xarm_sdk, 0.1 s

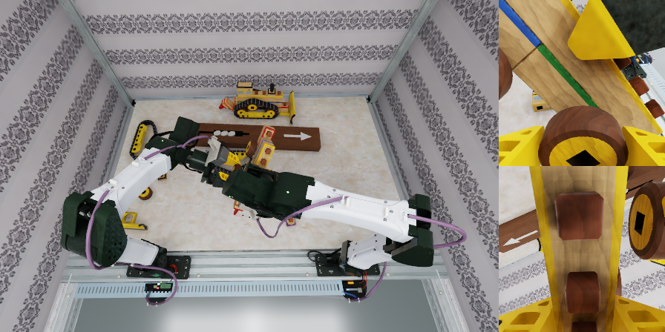R 220 -19 253, 79 9 -60, 17 92 35, 31. L 234 50 219, -18 -92 -34, -98 18 3, 51. Camera -102 2 848, 49 1 -87, -1 -100 -1
right.set_servo_cartesian([220.1, -19.0, 252.8, 149.6, 45.6, 146.9])
right.set_gripper_position(287)
left.set_servo_cartesian([234.0, 50.3, 219.2, 175.5, -70.1, -96.3])
left.set_gripper_position(466)

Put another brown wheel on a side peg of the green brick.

right.set_servo_cartesian([220.1, -18.8, 252.8, 149.5, 45.6, 146.9])
right.set_gripper_position(0)
left.set_servo_cartesian([233.8, 46.4, 217.4, 176.8, -70.0, -97.5])
left.set_gripper_position(94)
